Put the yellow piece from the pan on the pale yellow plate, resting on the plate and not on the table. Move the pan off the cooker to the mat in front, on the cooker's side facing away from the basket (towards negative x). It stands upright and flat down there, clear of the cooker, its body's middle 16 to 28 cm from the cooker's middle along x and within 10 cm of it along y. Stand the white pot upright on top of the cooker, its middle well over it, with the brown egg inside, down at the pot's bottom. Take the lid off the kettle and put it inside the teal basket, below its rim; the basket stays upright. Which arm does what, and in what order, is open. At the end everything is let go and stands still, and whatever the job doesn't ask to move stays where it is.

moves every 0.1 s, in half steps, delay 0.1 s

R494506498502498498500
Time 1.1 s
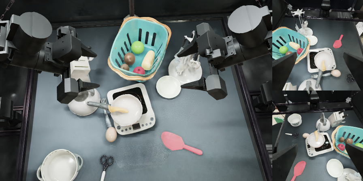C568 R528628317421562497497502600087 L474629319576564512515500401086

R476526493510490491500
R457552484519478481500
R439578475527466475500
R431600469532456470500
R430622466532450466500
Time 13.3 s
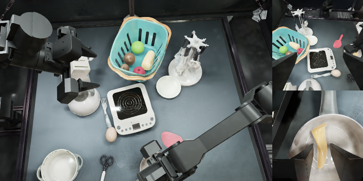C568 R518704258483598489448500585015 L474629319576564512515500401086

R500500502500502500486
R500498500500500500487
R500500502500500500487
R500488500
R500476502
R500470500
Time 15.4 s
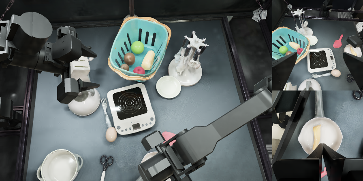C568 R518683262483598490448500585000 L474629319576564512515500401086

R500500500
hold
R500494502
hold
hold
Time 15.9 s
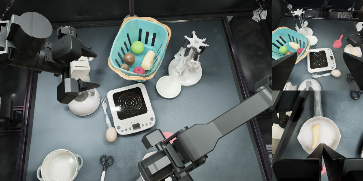C568 R518683262483598489448500585000 L474629319576564512515500401086

hold
R502512498502506498538
R504522494502510496538
R508530494502512496530
R508532496502512496508
R506530496502512494500
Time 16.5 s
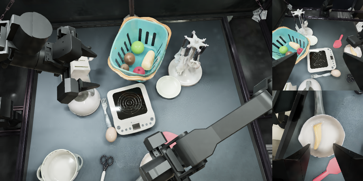C568 R520687261484598492454500589039 L474629319576564512515500401086

R508530494502512494500
R506528494502512496500
R508528494502510496500
R504518496502506498500
R502518498
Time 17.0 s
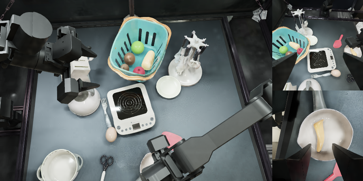C568 R521693260487599494461500592038 L474629319576564512515500401086

R498518500
R498520500
R498518500
R498516498
R498516502
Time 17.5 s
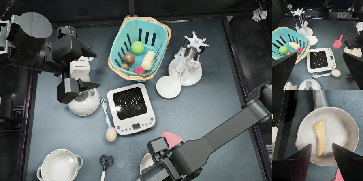C568 R521697259487599495462500592038 L474629319576564512515500401086

R500516500
R500514502
R500514500
R500510500
R498510500
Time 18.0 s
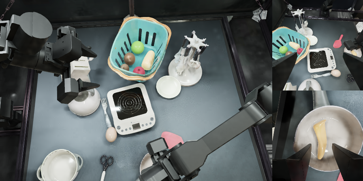C568 R520700259487599495462500592038 L474629319576564512515500401086

R500512500
R500510502
R500510502
R500512500
R500512500
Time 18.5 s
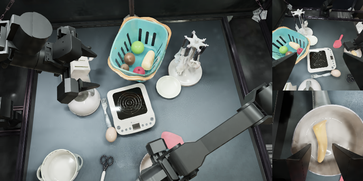C568 R520702259487599495462500593038 L474629319576564512515500401086

R500508500
R500506500
R500506500
R500506500500502500495
R500504500500502498495
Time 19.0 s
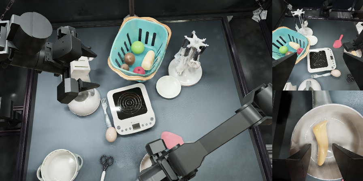C568 R520704259487599495462500593034 L474629319576564512515500401086

R500500500500500500491
R500500500500500500491
R500502502502500500491
R500502502500500500491
R500500500500500500491
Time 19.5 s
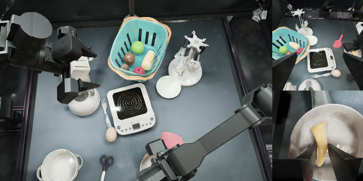C568 R520704259487599495462500593018 L474629319576564512515500401086

R502502500500500498492
R500500500500500500492
R500498500500500500495
R502504502502500500493
R498500500500500500495
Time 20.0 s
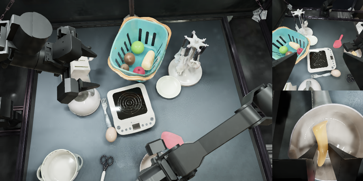C568 R520704259487599495462500593015 L474629319576564512515500401086

R500500500500500500495
R500498498500500500505
hold
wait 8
R500490502
R500480502
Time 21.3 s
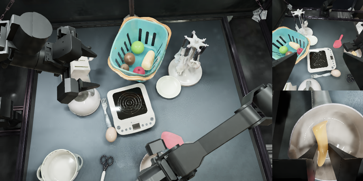C568 R520704259487599495462499593015 L474629319576564512515500401086

R500474502
R500470500
R498468500
R498468500
R500472500
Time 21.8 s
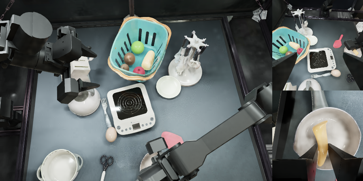C568 R520697259487599495463499593015 L474629319576564512515500401086

R502472502
R502472508
R499470510
R500482504
R502494500
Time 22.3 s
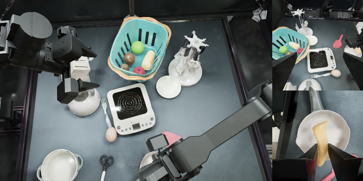C568 R520691261487599496463499593015 L474629319576564512515500401086

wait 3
R498500502
R493500512502496504500
R493500524504490506500
R488502537506486506500
R484502549508484508500
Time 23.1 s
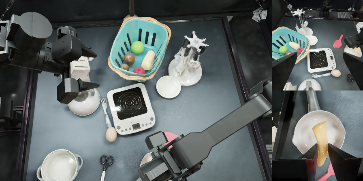C568 R519691265484599496457497590015 L474629319576564512515500401086

R481500561511480511500
R483502567513476513500
R486502577517474513500
R488502585519474513500
R491502592521472513500
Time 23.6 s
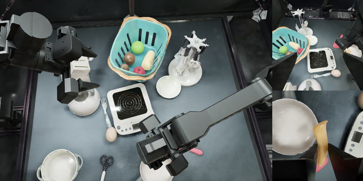C568 R515691282475597504441482579015 L474629319576564512515500401086

R497502594523470511500
R501502598525472511500
R509504599530472508500
R515504599532472508500
R521504597532472506500
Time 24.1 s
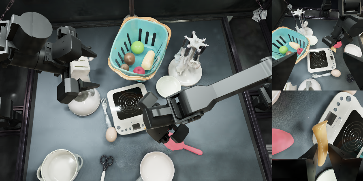C568 R516692307465592517426462555015 L474629319576564512515500401086

R525504593530474504500
R530504588530478500500
R532504582530480498500
R534506574530480496500
R535504568528482495500
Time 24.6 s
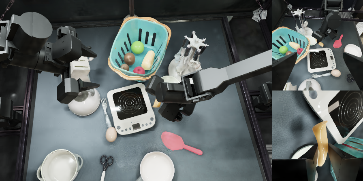C568 R523693328460586531417451528015 L474629319576564512515500401086

R533506558524486495500
R530504548520488497500
R526502537516490497500
R519502527512494497500
R511502517508496496500
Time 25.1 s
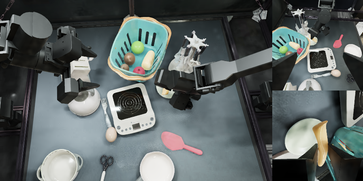C568 R530694339459582540414451511015 L474629319576564512515500401086

R506500506
hold
hold
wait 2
R500512500
R498524500
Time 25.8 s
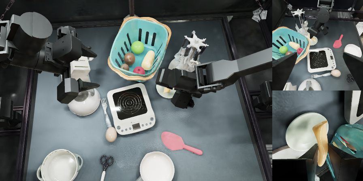C568 R530694340459581541413451509015 L474629319576564512515500401086

R500532500
R500526498
R500516498
R500510500
R502508500500500500522
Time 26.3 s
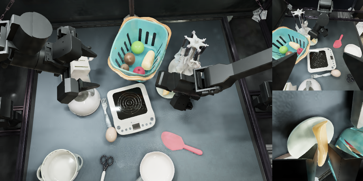C568 R530699340458581541414451509015 L474629319576564512515500401086

R502506498498500500522
R502504498498500500513
hold
hold
hold
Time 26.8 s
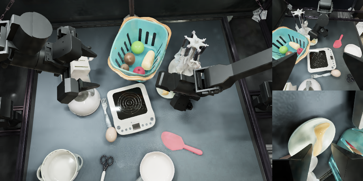C568 R530700340458581541414451510035 L474629319576564512515500401086

hold
R506492496
R510480491
R513476487
R513476487
R511474489
R508472490500500500540
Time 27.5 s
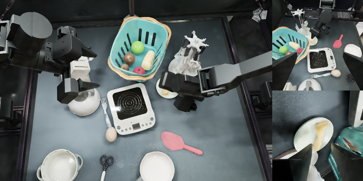C568 R533695337458581541413451510035 L474629319576564512515500401086

R504470490498500502540
R500470492498500502537
R502472492498500502515
R501470490
R503472490496500504500
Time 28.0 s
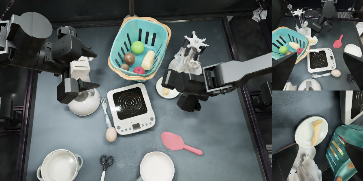C568 R534688335458581539414450510085 L474629319576564512515500401086

R502478492
R502480494
R500474492498500502500
R503470490
R503470490498502502500
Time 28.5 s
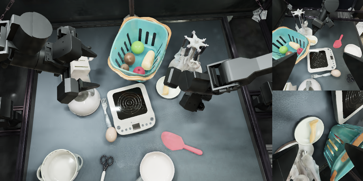C568 R535681333456582538415449512085 L474629319576564512515500401086

R503470490498500502500
R501468490496500504500
R500480494
R498492498
hold
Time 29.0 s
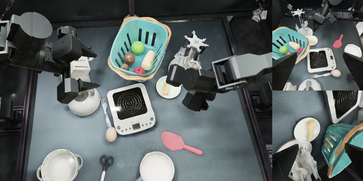C568 R535676331455582536416448513085 L474629319576564512515500401086

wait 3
L504510496496500504500
L515532489487496511500
L529564477479492523500
L538596464470486535500
L538618452466480542500
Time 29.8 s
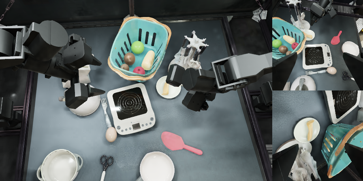C568 R535676331455582536416448513085 L479640314566575506521490403086

L531634443465476550500
L521644439467472554500
L507644436475468557500
L495636436483468555500
L485622445489468552500
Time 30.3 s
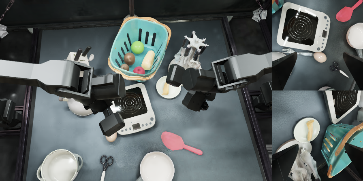C568 R535676331455582536416448513085 L481675299524597498552486415086

L480604455496472544500
L480576465500478532500
L487546479501488518500
L494518492500494508500
hold
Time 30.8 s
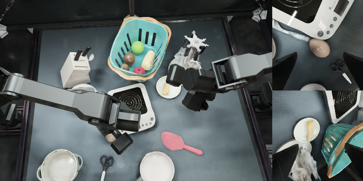C568 R535676331455582536416448513085 L477692292500600500566500425086

hold
hold
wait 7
L500512500500498500495
L502522498500498500495
L500530498500498500490
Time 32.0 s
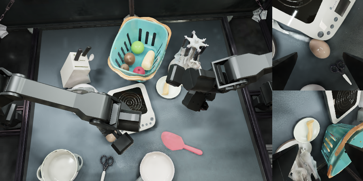C568 R535676331455582536416448513085 L477693292499600500567500426081

L500532498500496500490
L500532498500496500490
L498532498
L498530498500496500500
L498520498
